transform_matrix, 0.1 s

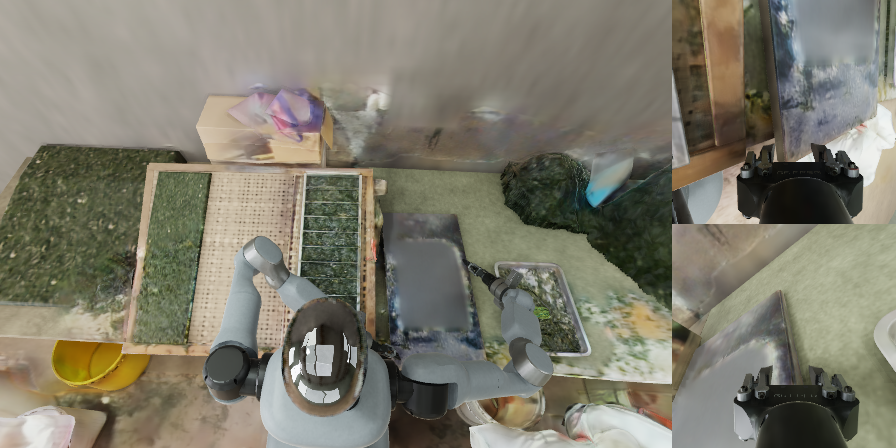R 569 -566 33, 78 30 -54, -9 -81 -58, 51. L 157 -225 46, -10 -65 -75, -6 -75 66, 52. Camera -128 -16 1388, 54 2 -84, 5 -100 1
right matrix: 0.614 -0.089 0.784 0.569 -0.500 -0.813 0.300 -0.566 0.611 -0.576 -0.544 0.033; gripper: 0.051
left matrix: 0.993 -0.061 -0.102 0.157 -0.113 -0.753 -0.648 -0.225 -0.037 0.655 -0.755 0.046; gripper: 0.052

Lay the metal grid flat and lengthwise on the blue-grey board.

right matrix: 0.614 -0.089 0.784 0.568 -0.499 -0.813 0.299 -0.567 0.611 -0.575 -0.544 0.040; gripper: 0.053
left matrix: 0.993 -0.061 -0.103 0.157 -0.114 -0.756 -0.645 -0.222 -0.038 0.652 -0.757 0.055; gripper: 0.053
